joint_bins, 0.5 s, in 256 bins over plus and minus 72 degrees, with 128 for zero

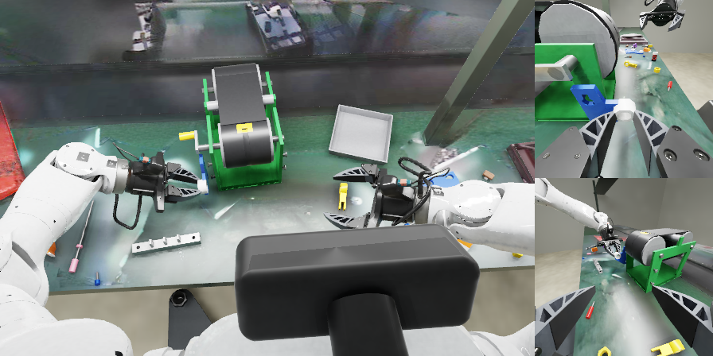R joints -13 -19 -38 -103 60 -28 19, 359 -118 173, 35 88 -33, 93 -37 -1, 89. L joints 48 -45 -27 -50 -39 -20 -69, 443 190 100, 9 -86 -50, -99 -10 0, 32. Camera 11 48 872, 50 -3 -87, -5 -100 0

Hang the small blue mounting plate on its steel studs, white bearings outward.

128 128 128 128 128 128 128 253 129 128 128 126 129 129 129 0
